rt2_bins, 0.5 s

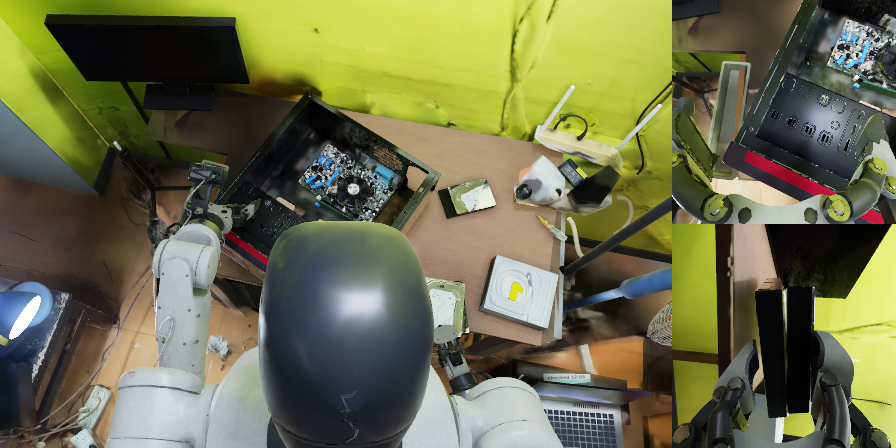R 217 -235 56, 92 38 -12, 11 4 99, 43. L 457 251 268, 80 -11 -59, -15 -99 -2, 121. Camera 6 -10 1352, 34 2 -94, 4 -100 -1

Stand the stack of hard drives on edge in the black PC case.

0 128 124 134 127 134 133 196 128 128 128 128 128 128 0
